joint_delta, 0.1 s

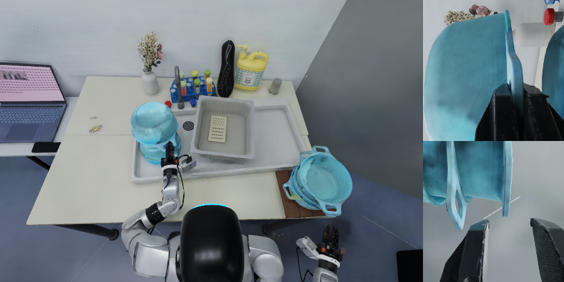R joints 44 -4 -76 -14 -29 -51 11, 65 -395 185, 90 -43 0, 1 1 100, 23. L joints -32 34 -46 -27 78 63 -32, 375 129 180, 100 7 -1, -1 -1 -100, 5. Camera -21 27 868, 51 -7 -86, -4 -100 5

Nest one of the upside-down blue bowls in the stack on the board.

R500500500500500500500501 L500500500500500500500495
